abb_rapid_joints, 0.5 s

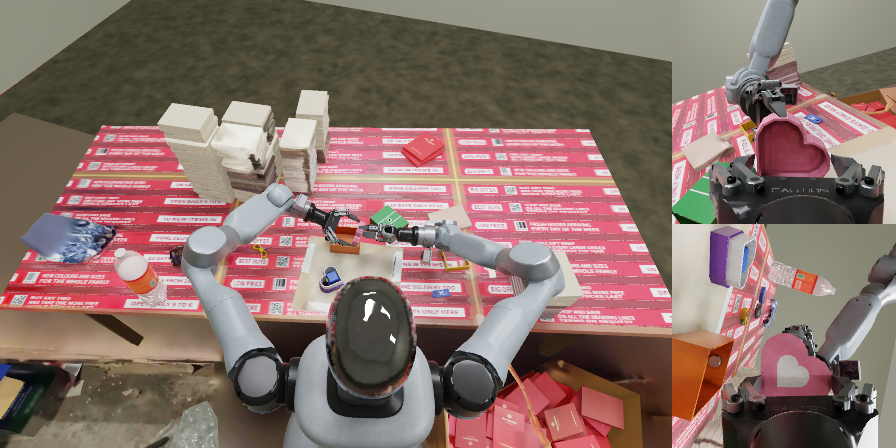R joints -151 -49 81 73 -43 25 63, 529 -7 152, 8 100 3, -30 -1 96, 76. L joints 149 56 -96 -61 -75 -33 69, 522 -2 138, -24 -90 -36, -90 34 -27, 85. Camera -154 36 1192, 56 3 -83, 3 -100 -2
T_ROB_R: MoveAbsJ [-150.9,-49.4,81.3,73.4,-42.8,24.8,63.0], vmax, fine, tool0;
T_ROB_R: g_MoveTo 76.3;
T_ROB_L: MoveAbsJ [149.0,56.1,-95.6,-61.3,-74.7,-32.6,69.2], vmax, fine, tool0;
T_ROB_L: g_MoveTo 84.6;

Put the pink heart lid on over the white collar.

T_ROB_R: g_MoveTo 35.5;
T_ROB_L: MoveAbsJ [148.6,55.0,-95.8,-60.4,-75.5,-32.7,71.5], vmax, fine, tool0;
T_ROB_L: g_MoveTo 87.3;
